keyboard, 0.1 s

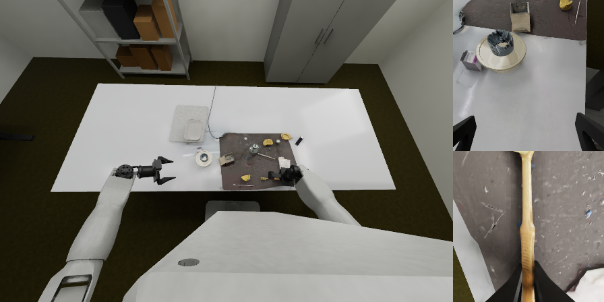R 337 878 142, -2 100 0, 8 0 100, 10. L -292 759 173, 79 58 20, 25 -1 -97, 89. Base. Head 0 69. Camera 894, 0 94 35, 100 0 0

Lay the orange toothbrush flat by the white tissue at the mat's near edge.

R> z13
